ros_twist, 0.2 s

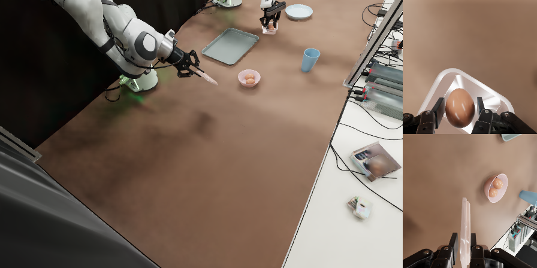R 367 -489 205, 57 42 -71, 25 74 63, 20. L 415 291 29, 20 9 -98, -60 -78 -19, 48. Camera 853 -1124 863, -36 44 -82, 83 55 -8

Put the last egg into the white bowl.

right_twist: {linear: {x: 0.000, y: 0.000, z: 0.000}, angular: {x: 0.00, y: 0.00, z: 0.00}}
right_gripper: {position: 0.000}
left_twist: {linear: {x: 0.000, y: 0.002, z: 0.003}, angular: {x: 0.00, y: 0.00, z: 0.00}}
left_gripper: {position: 0.049}
